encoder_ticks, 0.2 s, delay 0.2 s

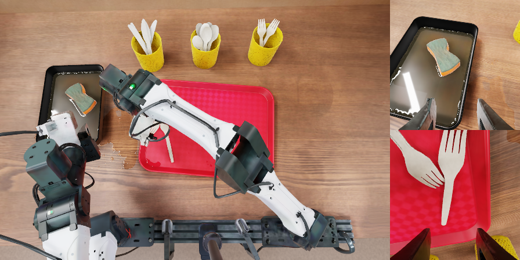R joints 55 144 136 -72 14 -109, 340 144 84, 30 -2 -95, 31 95 8, 38. L joints 19 35 24 -21 3 3, 252 323 166, 82 21 -54, 25 -97 0, 37. Camera 55 30 790, 29 0 -96, -2 -100 -1
2669,3681,3591,1224,2210,808,38,2261,2444,2317,1813,2087,2079,37

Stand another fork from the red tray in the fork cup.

2672,3758,3585,1257,2258,798,39,2261,2444,2317,1813,2087,2079,36
